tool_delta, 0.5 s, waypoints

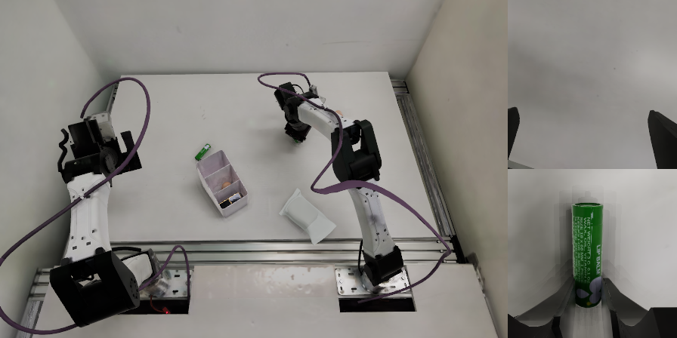R 149 919 664, 30 87 40, 80 0 -60, 18. L -387 751 451, -24 73 64, 95 3 32, 90. Camera 939, -1 86 50, 100 1 0

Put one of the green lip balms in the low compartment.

R503501470502498499482 L500500500
